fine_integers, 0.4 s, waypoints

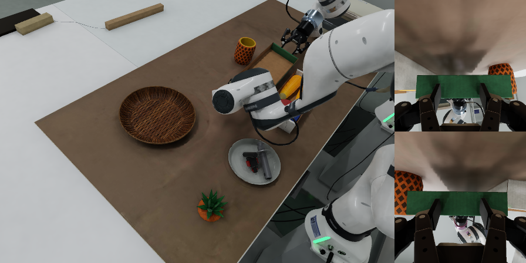R 553 -162 69, 0 86 -51, -99 -8 -12, 57. L 521 203 72, 14 -86 -50, 99 9 12, 59. Camera 237 973 761, 33 -52 -79, -74 -66 13
55345,-16174,6932,-16868,14509,8308,5659,52098,20298,7213,15256,15658,-7527,5896

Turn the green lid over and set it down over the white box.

53465,-14543,11364,-16808,10936,5519,5694,50661,18721,11337,15621,12220,-4393,5893
